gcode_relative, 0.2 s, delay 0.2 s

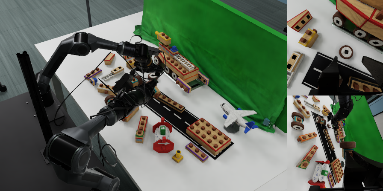R 296 -129 242, 75 47 -47, 61 -21 76, 13. L 501 155 55, 42 26 -87, 52 -85 0, 75. Camera -192 -832 994, 41 62 -67, 84 -55 0

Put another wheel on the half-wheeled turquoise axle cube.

T1 G91 G1 X0.0 Y0.0 Z0.0 A0.0 B0.0 C0.0 S0.0
T2 G91 G1 X1.0 Y0.9 Z-4.7 A0.0 B0.0 C0.0 S75.3
